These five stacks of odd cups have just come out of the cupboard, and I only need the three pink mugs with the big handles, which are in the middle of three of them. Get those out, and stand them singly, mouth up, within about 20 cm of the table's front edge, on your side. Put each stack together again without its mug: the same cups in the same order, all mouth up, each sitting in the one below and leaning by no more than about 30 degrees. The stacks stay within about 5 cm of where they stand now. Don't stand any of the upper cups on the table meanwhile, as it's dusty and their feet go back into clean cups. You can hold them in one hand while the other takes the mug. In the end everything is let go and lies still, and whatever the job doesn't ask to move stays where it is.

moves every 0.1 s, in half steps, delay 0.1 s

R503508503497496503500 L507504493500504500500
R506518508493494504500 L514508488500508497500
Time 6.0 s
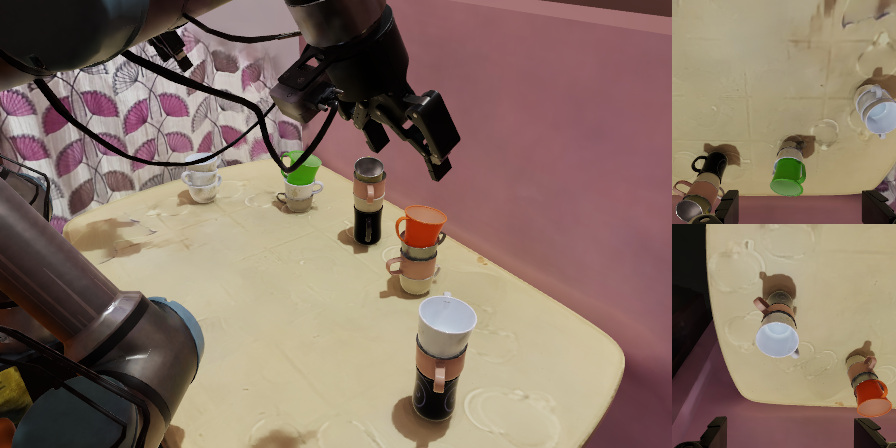C531 R523557382540586530439501579088 L426562504536589528439500579088

R521558525481480515500 L544528459500524494500
R534594540468466522500 L574546432500540492500
R550634558453452533460 L607566400500558489500
R560666570442440539460 L630580378500570486500
R566686578435432543460 L646590362499578483500
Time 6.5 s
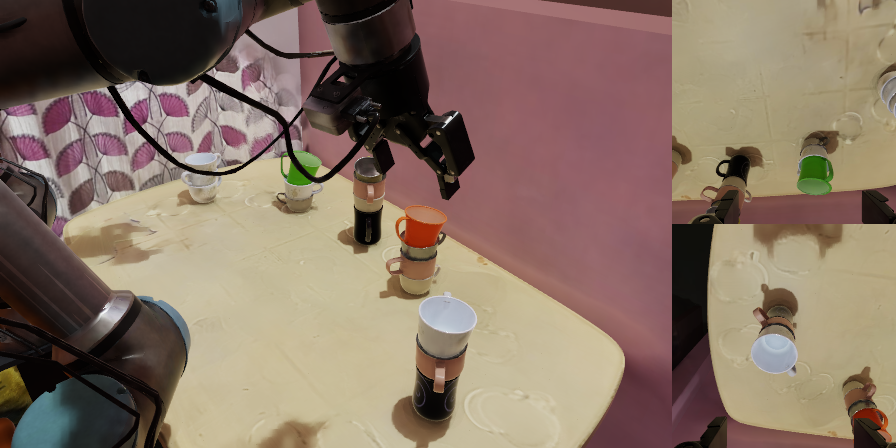C531 R526568386529593523430504571088 L434567497543588522451502587088

R571698585431428548490 L654596354501584482500
R572702587431426548462 L658598349501586482500
R572702587431426548478 L659600348501588482500
R562674574439436542488 L658600346501588482500
R552646562449446534488 L658602346499588480500
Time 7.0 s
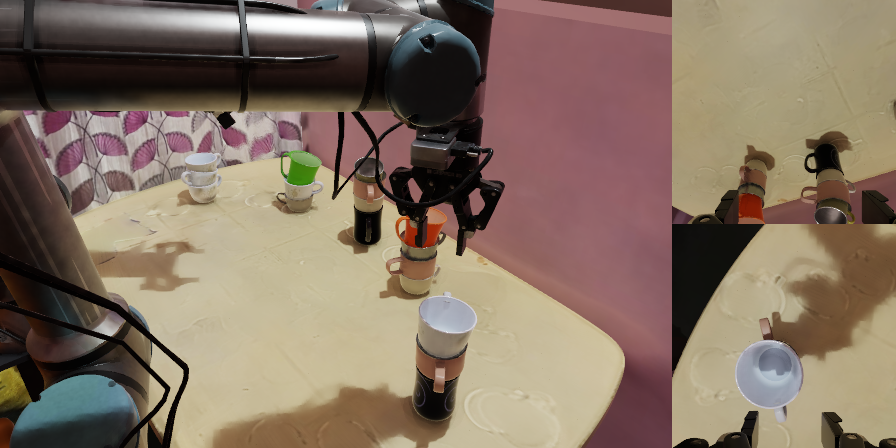C531 R537596398501600495408503539044 L458581476555583500492505600088

R534602543464464524500 L656602345499588480500
R522564526478478515500 L656602345499588480500
R513536515489488509500 L656602345499588480500
R506518508494494503500 L655602346499588480500
R504508504 L656602348499588480500
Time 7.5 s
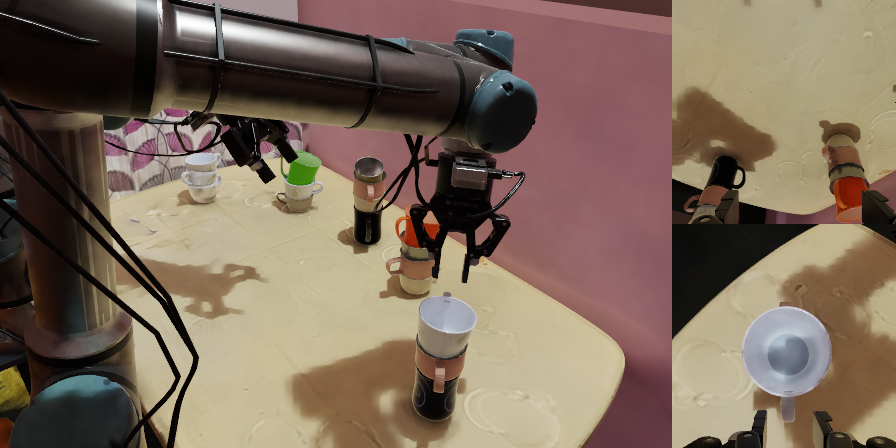C531 R542611404492597476402497521036 L482596453557578474538504593088

R503504503 L658600346499588480500
L651596354501584482500
L644594361501580482500
L614574390500564486500
L585558415500548489500
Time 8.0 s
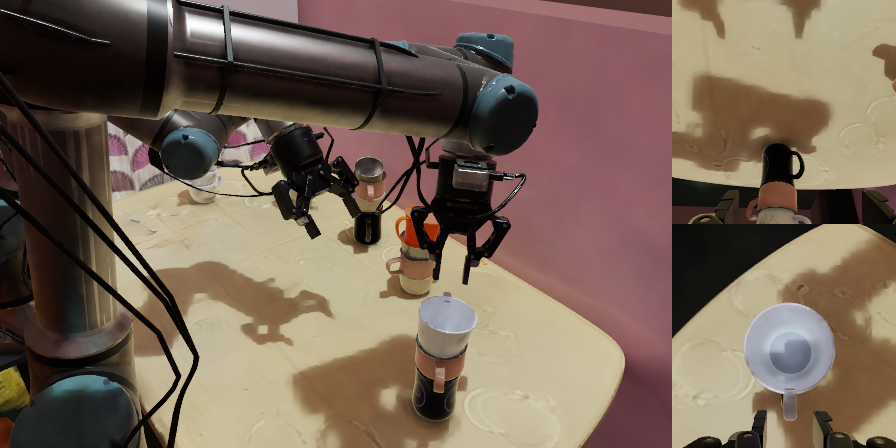C531 R542612405492597475402497520036 L505611431547573450574498567088

L553536446498530493500
L532522469498518496500
L516510482500510497500
L508504491
L504502496
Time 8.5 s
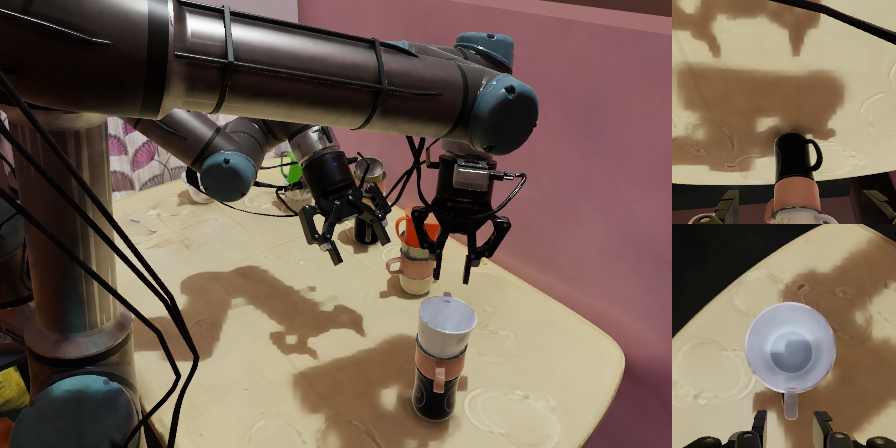C531 R542612405492597475402497520036 L513616423541571442584495554088

L503502497
hold
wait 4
R497508497500498503500
R496518496
R493546490500496506500
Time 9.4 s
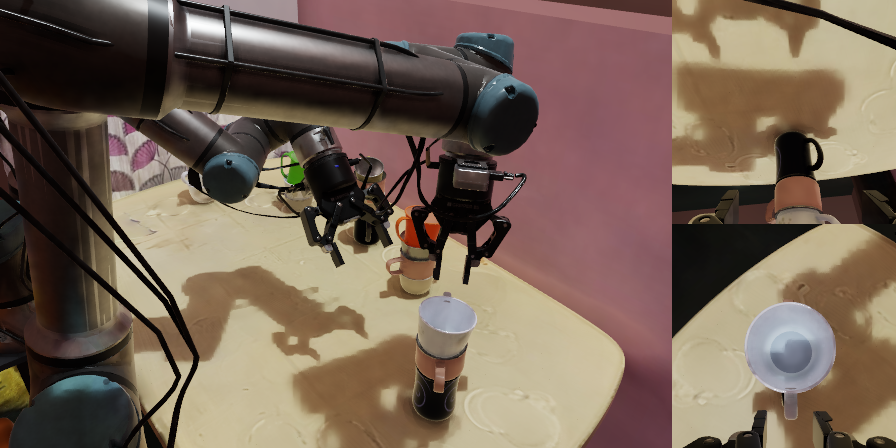C531 R542612405492597475402497520036 L513617422541571442585495553088

R490574485502496507500
R491578483500496506500
R491572483
R494552489
R496534493
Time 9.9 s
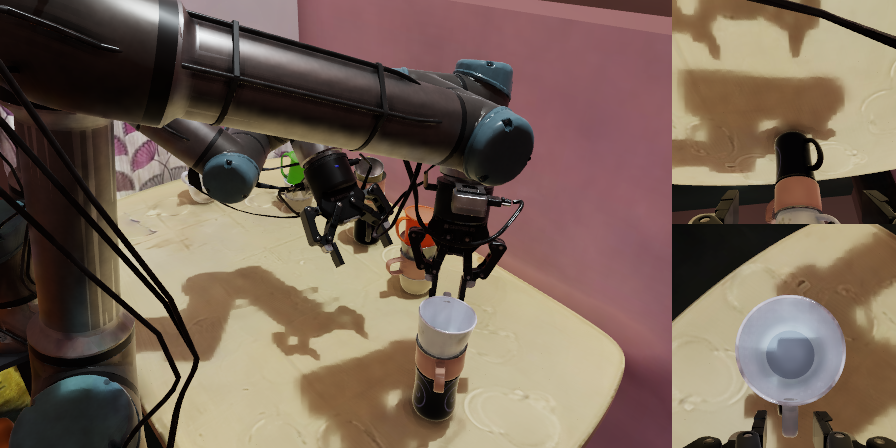C531 R541621403490596475402495518036 L513617422541571442585495553088

R498520496500500500464
R499512499500500500464
R499508499500500500464
R500506500
R500492500500500500478
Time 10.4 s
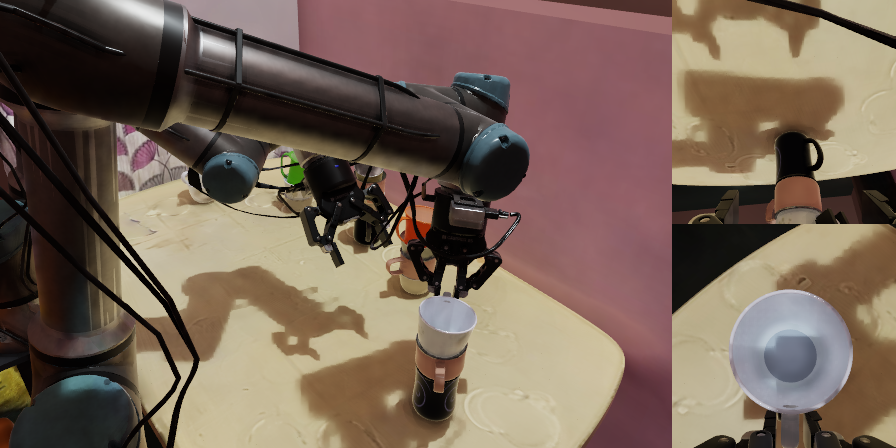C531 R541624402490596475402494518018 L513617422541571442585495553088

R500480500500500500488
R500460497500500500488 L505500494
R498444496500500500488 L509502487
R492434476 L533510459
R484430458 L553518432
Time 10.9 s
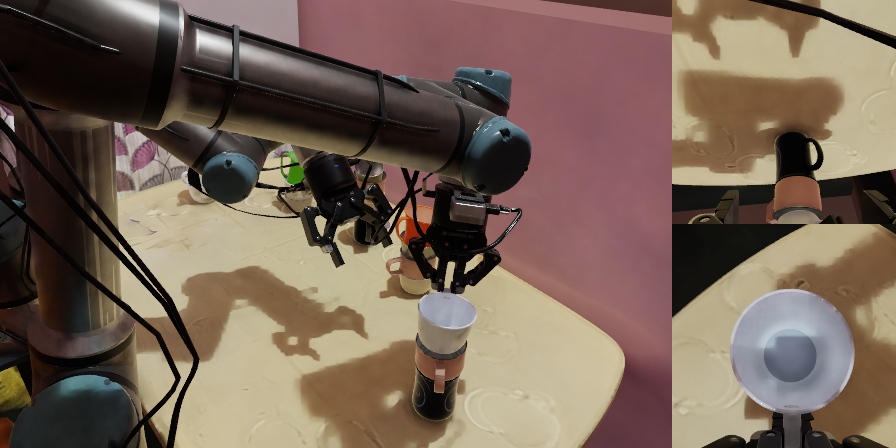C531 R540621402489596475402494518012 L514617422541571442585495553088

R471422423 L579530398499500501500
R460412397 L598536375
R449406373 L603540366
R443400359 L603540364497500503500
R446406367 L584532390
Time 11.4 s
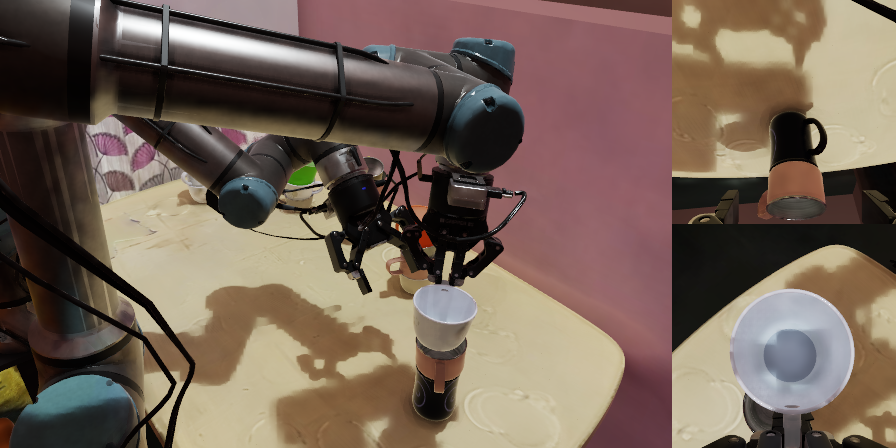C531 R536610390490596475402494518012 L525621407540571442585495553088

R449416379 L564526414
R460436411 L541516445
R471454437 L524510468
R482472464 L514506483
R489482479 L508504491
